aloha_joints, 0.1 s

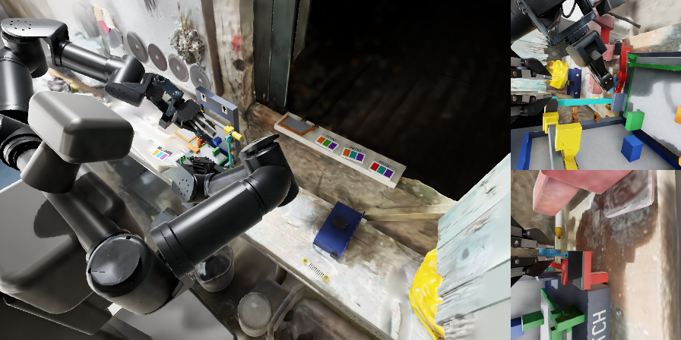R joints 86 -167 -46 -121 58 43 77, 422 8 60, 74 0 -67, 0 100 0, 10. L joints 61 117 50 -123 -98 -12 21, 415 76 212, 19 -82 -54, 97 24 -1, 20. Camera 12 -461 824, 48 41 -77, 65 -76 0
[1.056, 2.039, 0.869, -2.143, -1.713, -0.206, 0.362, 0.19, 1.499, -2.916, -0.797, -2.118, 1.004, 0.749, 1.336, 0.09]

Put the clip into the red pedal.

[1.056, 2.039, 0.869, -2.143, -1.713, -0.206, 0.362, 0.19, 1.513, -2.914, -0.802, -2.117, 1.014, 0.750, 1.345, 0.00]
